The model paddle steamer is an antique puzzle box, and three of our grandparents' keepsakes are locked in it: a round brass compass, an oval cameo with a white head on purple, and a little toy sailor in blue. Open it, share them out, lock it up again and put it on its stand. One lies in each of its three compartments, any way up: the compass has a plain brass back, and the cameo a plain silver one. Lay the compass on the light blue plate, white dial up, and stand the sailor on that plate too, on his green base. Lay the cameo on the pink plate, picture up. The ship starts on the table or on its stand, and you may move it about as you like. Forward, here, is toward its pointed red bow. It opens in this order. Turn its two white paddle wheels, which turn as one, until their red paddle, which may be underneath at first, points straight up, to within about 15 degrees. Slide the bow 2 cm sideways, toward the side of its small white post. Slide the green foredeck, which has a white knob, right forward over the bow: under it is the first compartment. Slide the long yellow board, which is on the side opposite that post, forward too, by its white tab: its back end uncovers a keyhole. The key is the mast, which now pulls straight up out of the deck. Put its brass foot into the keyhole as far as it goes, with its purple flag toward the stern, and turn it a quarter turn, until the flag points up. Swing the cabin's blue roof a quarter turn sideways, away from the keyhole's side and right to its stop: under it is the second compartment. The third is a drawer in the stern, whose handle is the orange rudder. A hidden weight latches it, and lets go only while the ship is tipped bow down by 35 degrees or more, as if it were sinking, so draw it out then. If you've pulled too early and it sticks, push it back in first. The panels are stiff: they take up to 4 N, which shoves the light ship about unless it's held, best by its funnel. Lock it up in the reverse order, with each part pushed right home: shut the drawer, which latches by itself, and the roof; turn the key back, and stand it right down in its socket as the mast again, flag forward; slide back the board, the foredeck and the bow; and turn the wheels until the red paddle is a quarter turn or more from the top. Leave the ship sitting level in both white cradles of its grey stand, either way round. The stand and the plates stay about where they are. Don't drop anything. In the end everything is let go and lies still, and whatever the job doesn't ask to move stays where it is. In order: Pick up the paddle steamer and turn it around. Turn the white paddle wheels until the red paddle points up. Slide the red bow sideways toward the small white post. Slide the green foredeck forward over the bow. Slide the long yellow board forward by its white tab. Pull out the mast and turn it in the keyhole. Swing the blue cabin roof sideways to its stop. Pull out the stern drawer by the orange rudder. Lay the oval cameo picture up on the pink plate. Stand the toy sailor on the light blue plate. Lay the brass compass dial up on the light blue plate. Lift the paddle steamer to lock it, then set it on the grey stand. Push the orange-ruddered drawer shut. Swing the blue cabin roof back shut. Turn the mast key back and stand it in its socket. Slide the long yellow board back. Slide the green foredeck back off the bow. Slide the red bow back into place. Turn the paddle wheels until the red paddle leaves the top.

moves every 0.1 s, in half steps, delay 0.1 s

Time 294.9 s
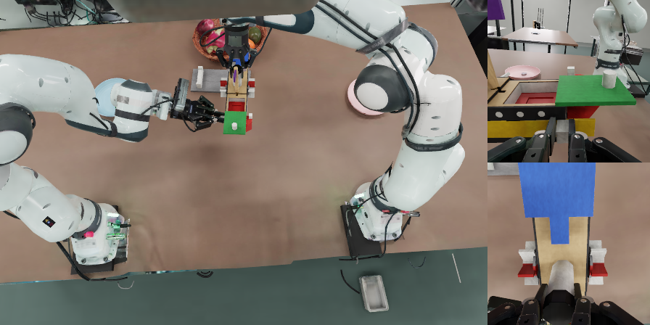C570 R494710406499593462600499496031e584633353 L482724374595531493497487401014e377613314

L500500498498502500486
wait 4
L500500504
L499500508
L500502524
L501504538
R496500498 L500506552
R494498494 L499506560
R495498490 L500506556
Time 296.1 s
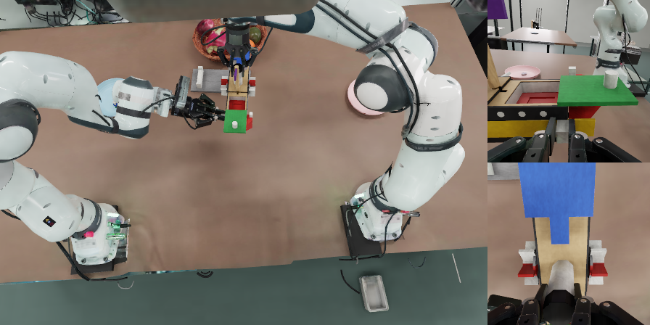C570 R494710407499593463600499496030e584633353 L482725378595530492495487401014e379615317

R495498490 L500504552
R495498490 L501504544
R495498490 L499502538
R497498492 L501502534
R498498494 L502502530
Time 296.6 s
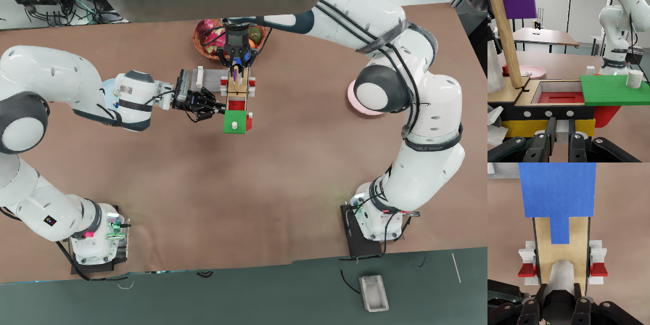C570 R494710407499593463600499496031e584633353 L482726384595530492495487401014e380616321

R498498494 L501500532
R497498492 L501500536
R497498492 L499500534
R495498490 L499500532
R495498490 L497498532
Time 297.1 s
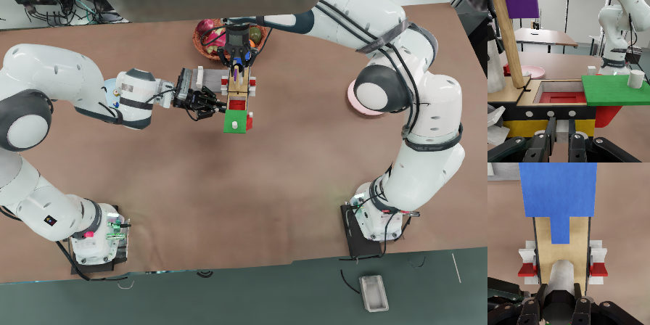C570 R494710407500593464600499496031e584633353 L483726385595530491494488401015e381617322

R493496487 L498498530
R493496487 L498498530
R493496487 L498498530
R493496487 L498498530
R493496487 L498498530
R493496487 L498498530
R493496487 L496498520498496502540
R493496487 L497498512498496500540
R493496487 L498496502500496500540
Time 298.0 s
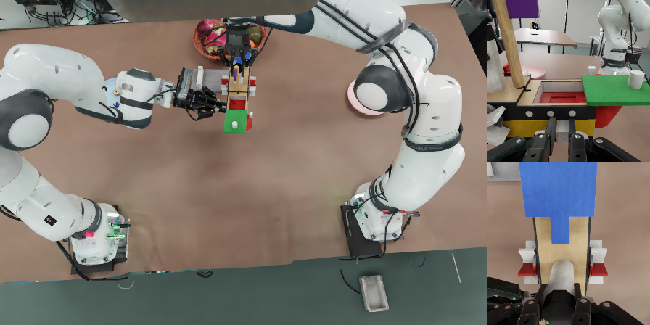C570 R494710407500593464600499496031e584633353 L483726385595530491494487401024e381617322

R495498492 L497496492500496500532
L477488492502496500520
R506498506 L454480492502496500508
R507500511 L429466484
R509500511 L408450477
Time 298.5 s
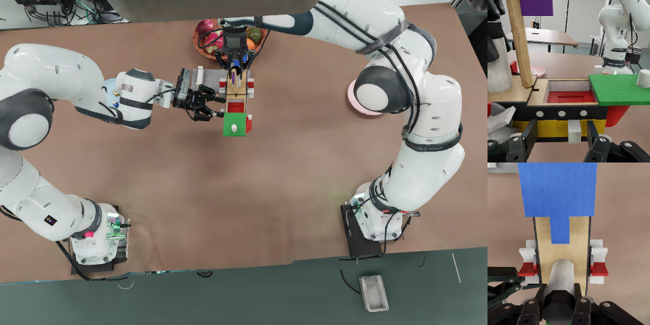C570 R492710404500593463600500498031e583633353 L481727386595531491495487401056e380617321

R509500511 L428432448
R507500509 L456418422
R506500504 L489408391
L506402370
L510412378
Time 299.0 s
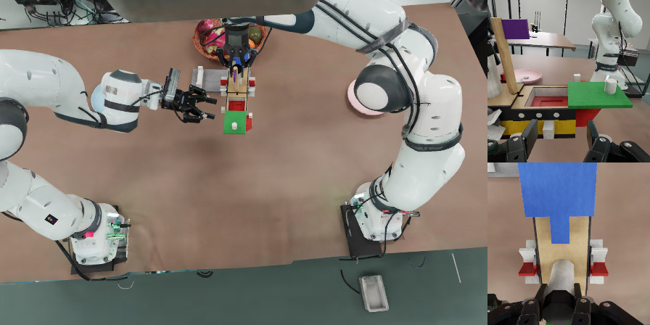C570 R494710406499593463600500496031e584633353 L476717375595529489493487401056e372612311

R500500496 L504422396502492502500
R500500496 L493446431502492500500
L485466459502492500500
L483484483500490500500
L486492495500490500500
